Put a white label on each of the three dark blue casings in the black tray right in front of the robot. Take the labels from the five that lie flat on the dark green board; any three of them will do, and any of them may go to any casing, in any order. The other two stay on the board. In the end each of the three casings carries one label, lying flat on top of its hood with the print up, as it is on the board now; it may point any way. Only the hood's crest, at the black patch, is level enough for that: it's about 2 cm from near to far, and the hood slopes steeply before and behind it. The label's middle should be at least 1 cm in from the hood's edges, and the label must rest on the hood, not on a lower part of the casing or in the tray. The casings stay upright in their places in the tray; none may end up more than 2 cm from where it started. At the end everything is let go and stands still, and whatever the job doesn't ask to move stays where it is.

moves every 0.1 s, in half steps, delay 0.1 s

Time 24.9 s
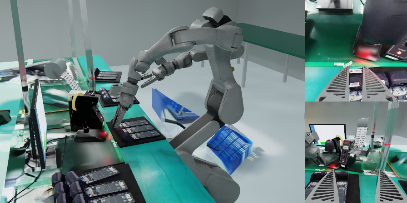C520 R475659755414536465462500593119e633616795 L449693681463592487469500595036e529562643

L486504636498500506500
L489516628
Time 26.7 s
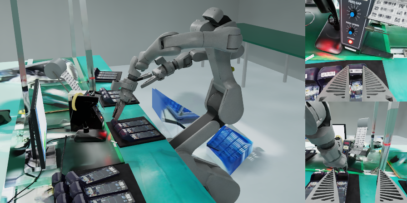C520 R475659755414536465462500593119e633616795 L444699717459590486469500595036e521572672

L500500500500500500514
L500500500500500500509
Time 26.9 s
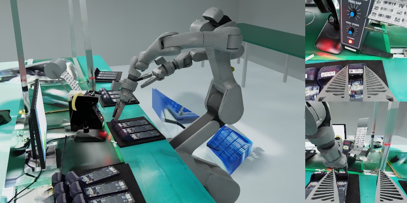C520 R475659755414536465462500593119e633616795 L444699717459590486469500595044e521572672

hold
L500494500
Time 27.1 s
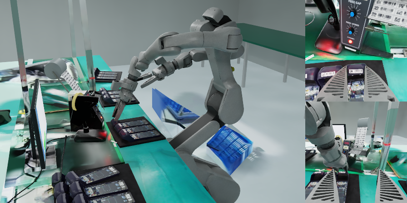C520 R475659755414536465462500593119e633616795 L445699717459590486469500595048e521572672

L500488500
L508462496
L517440495
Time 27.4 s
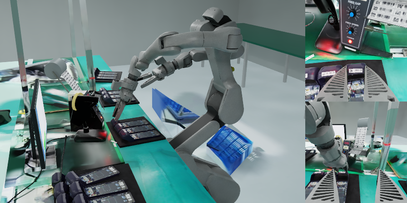C520 R475659755414536465462500593119e633616795 L445698717460590487469500595048e521571672

L534428489499500502512
L549426484499500502512
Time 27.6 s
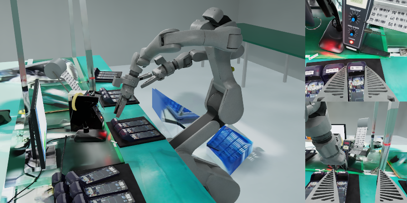C520 R475659755414536465462500593119e633616795 L448692717460591487469500595051e522566669

L551438483500498500522
L543450482499498502517
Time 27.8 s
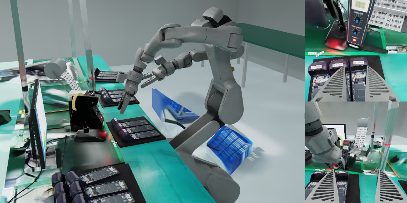C520 R475659755414536465462500593119e633616795 L453688717460591487469500595058e523561666

L527470484499500502520
L514482490499500502513
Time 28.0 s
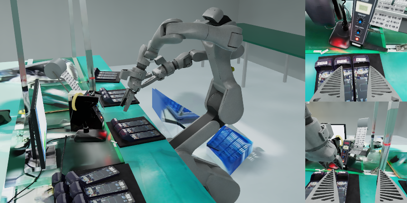C520 R475659755414536465462500593119e633616795 L458682715460591487469500595075e524555664

L505492493500498500507
L501496496
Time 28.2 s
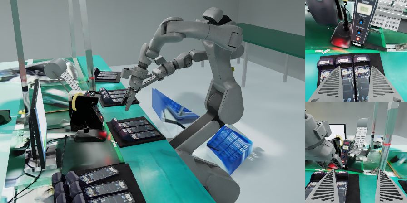C520 R475659755414536465462500593119e633616795 L459681715459590487469500595083e525554663

L498496495
L497496497
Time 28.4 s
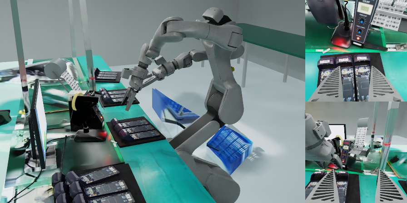C520 R475659755414536465462500593119e633616795 L460681715460591487469500595083e525554663

L497496497
L497498497
hold
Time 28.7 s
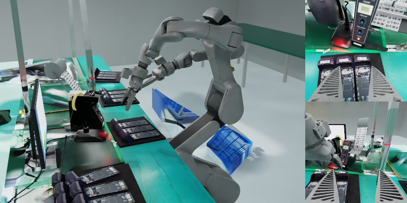C520 R475659755414536465462500593119e633616795 L459681714460590487468500595083e525554663

hold
hold
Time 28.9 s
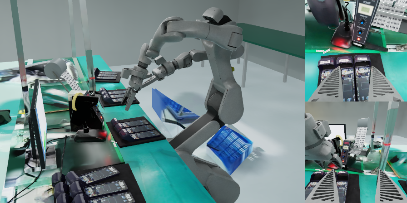C520 R475659755414536465462500593119e633616795 L459681714460590487468500595083e525554663

hold
hold
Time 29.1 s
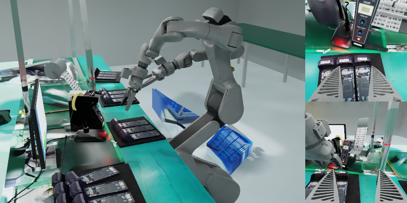C520 R475659755414536465462500593119e633616795 L459681714460590487468500595083e525554663

hold
hold
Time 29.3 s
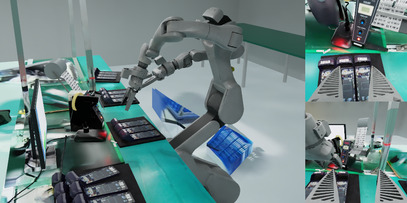C520 R475659755414536465462500593119e633616795 L459681714460590486468500595083e525553663

hold
hold
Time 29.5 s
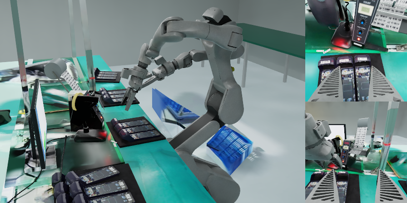C520 R475659755414536465462500593119e633616795 L459681714460590486468500595083e525553663

hold
hold
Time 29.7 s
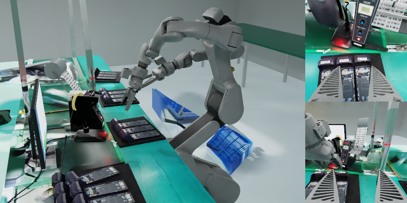C520 R475659755414536465462500593119e633616795 L459681714460590487468500595083e525553663

hold
hold
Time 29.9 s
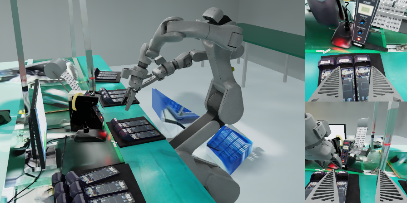C520 R475659755414536465462500593119e633616795 L459681714460590487468500595083e525553663

done
